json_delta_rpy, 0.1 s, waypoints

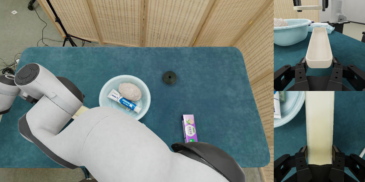R 417 281 159, 0 0 -100, -93 37 0, 50. L 431 365 51, -35 -91 -24, -93 36 -1, 45. Camera 240 -12 856, 36 2 -93, 6 -100 0

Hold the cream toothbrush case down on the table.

{"right": {"position": {"x": -13.1, "y": -65.4, "z": 34.5}, "rotation": {"roll": 0.1, "pitch": 0.1, "yaw": -0.1}, "grip": 0.12}, "left": {"position": {"x": -1.6, "y": 0.8, "z": 0.6}, "rotation": {"roll": 0.7, "pitch": 0.3, "yaw": -0.3}, "grip": 0.06}}
